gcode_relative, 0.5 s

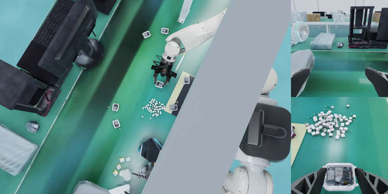R 380 -227 36, 15 67 -72, 98 -22 0, 44. L 459 299 255, 92 -28 -26, -29 -96 0, 82. Camera 427 61 1336, 2 -15 -99, -99 -13 0

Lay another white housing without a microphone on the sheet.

T1 G91 G1 X-100.2 Y52.3 Z1.2 A1.6 B-0.6 C19.9 S0.0
